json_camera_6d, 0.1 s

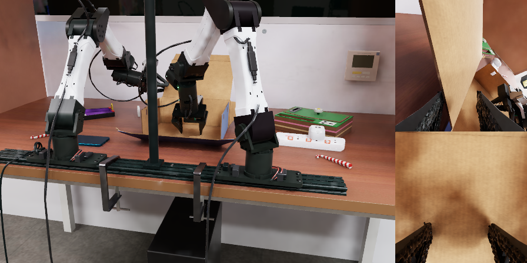R -21 -4 1148, 6 74 66, 99 6 -15, 60. L -124 -172 1295, 97 24 9, 18 -37 -91, 34. Camera 367, 1 -95 -31
{"right": {"position": [-0.021, -0.004, 1.148], "rotation": [0.153, -0.665, 0.731, 0.986, 0.058, -0.154], "gripper": 0.060}, "left": {"position": [-0.124, -0.172, 1.295], "rotation": [0.182, -0.900, 0.395, 0.178, -0.365, -0.914], "gripper": 0.034}}

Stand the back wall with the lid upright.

{"right": {"position": [-0.009, 0.021, 1.138], "rotation": [0.147, -0.608, 0.780, 0.985, 0.017, -0.173], "gripper": 0.060}, "left": {"position": [-0.123, -0.194, 1.247], "rotation": [0.184, -0.976, 0.117, 0.032, -0.113, -0.993], "gripper": 0.034}}
